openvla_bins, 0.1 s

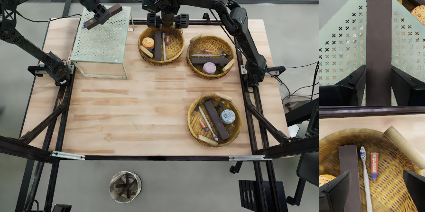R 42 -385 931, 4 1 100, 100 5 -4, 63. L -251 -403 844, 28 10 96, 64 73 -26, 27. Camera 854, 0 -34 -94

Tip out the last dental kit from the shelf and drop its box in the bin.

128 127 127 128 128 128 199 128 128 127 128 128 128 71
